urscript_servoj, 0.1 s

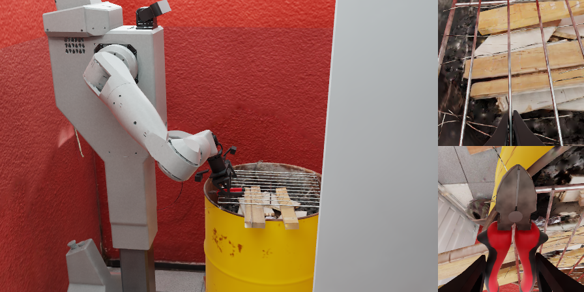R joints -56 -41 99 120 61 -4 80, 397 -55 228, 37 -5 -93, 8 100 -2, 47. L joints -32 8 2 -116 10 36 -3, 404 262 153, 75 0 -67, 0 -100 0, 5. Camera 521 -1758 1035, -9 94 -34, 100 9 0
servoj([-0.9855, -0.7187, 1.7286, 2.0935, 1.0563, -0.0611, 1.3880]) # right
rq_move(123) # right
servoj([-0.5565, 0.1397, 0.0343, -2.0299, 0.1672, 0.6322, -0.0489]) # left
rq_move(239) # left

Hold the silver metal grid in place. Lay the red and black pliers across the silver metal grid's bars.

servoj([-0.9337, -0.7291, 1.7159, 2.1135, 1.0931, 0.0391, 1.3565]) # right
rq_move(250) # right
rq_move(255) # left
